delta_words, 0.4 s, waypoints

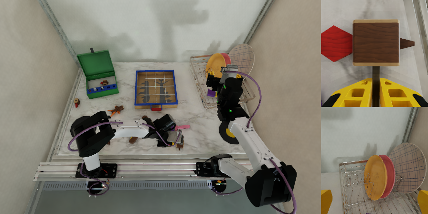R 307 539 493, 23 14 96, 97 -11 -22, 91. L 79 822 256, 54 84 -9, -16 0 -99, 7. Camera 854, 2 86 51, 100 -2 0

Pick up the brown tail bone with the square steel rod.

R left 60 down 8 near 44 tipaway 10 ccw 23 tipright 26 close 10 L left 64 up 99 away 65 tipnear 8 ccw 2 tipright 13 close 7
